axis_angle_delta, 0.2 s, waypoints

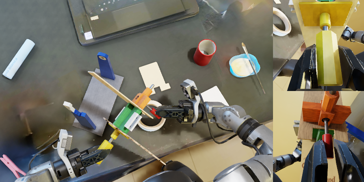R 240 -112 167, 44 87 24, 53 -4 -85, 13. L 218 59 172, -8 -99 -14, -48 -9 87, 26. Camera 96 35 979, 26 -15 -95, -49 -87 0

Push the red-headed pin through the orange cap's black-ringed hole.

right position: 0.6 0.3 0.4; rotation: 0.92 0.25 -0.29 0.6; gripper: 0.0
left position: 0.0 0.0 0.0; gripper: 0.0
